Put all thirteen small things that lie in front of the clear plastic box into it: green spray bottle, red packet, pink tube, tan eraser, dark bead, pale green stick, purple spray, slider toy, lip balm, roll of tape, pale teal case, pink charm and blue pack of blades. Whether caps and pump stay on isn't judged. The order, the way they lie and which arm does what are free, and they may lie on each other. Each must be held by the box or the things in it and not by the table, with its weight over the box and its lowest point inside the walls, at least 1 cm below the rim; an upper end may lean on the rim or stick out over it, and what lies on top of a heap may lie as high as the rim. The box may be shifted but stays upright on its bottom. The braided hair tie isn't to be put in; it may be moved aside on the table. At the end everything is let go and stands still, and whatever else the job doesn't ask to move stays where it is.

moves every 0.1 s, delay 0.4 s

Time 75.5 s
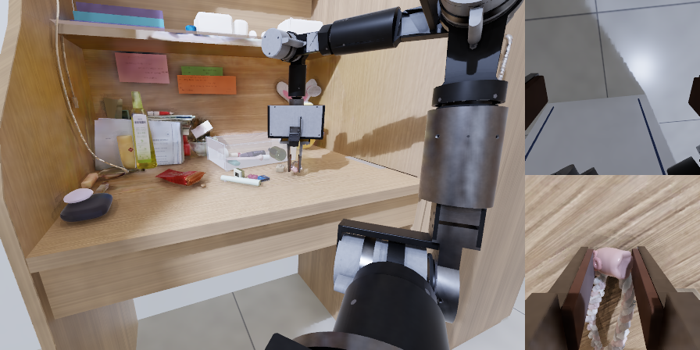C518 R524551415500600500402500521019e577472350 L411582213497600495527496404074e363571203 E438517

R500500500500500500506
hold
hold
hold
R500495500
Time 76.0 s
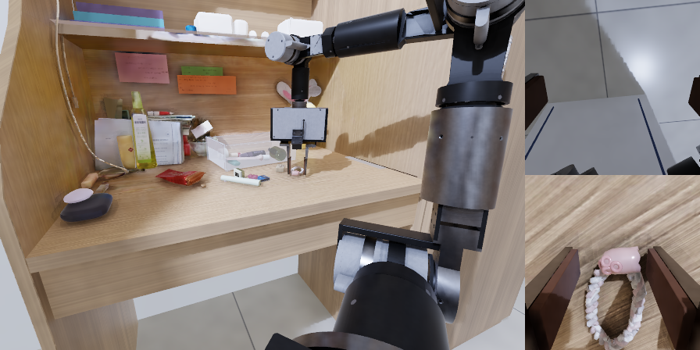C518 R525552414500600500402500521036e579472349 L411582213497600495527496404074e363571203 E438517

R500489500
R500487500
R500487500
R499487500
R499488500
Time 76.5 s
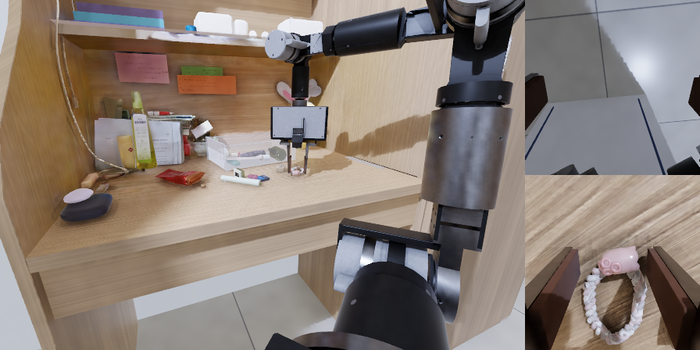C518 R526550414500600500402500521036e579472349 L411582213497600495527496404074e363571203 E438517

R500493501
hold
hold
hold
R488499514e487499512
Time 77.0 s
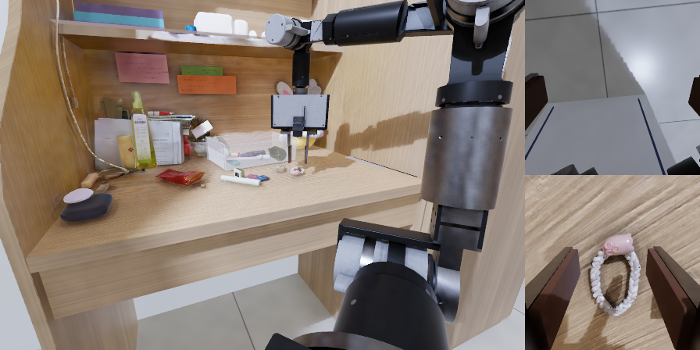C518 R526543414500600500402500521036e576472350 L411582213497600495527496404074e363571203 E438517

R468499540e462500534
R467502543e459502537
R485503520e481502518
R498501504
hold
hold
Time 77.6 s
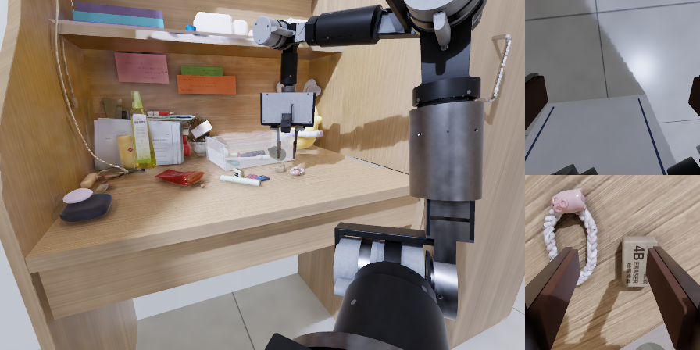C518 R515543427500600500402500521036e569471357 L411582212497600495527496404074e363571202 E438517

hold
R501505500
R501510500
R501510500
R502510500500501500500
R502511500
R501511500
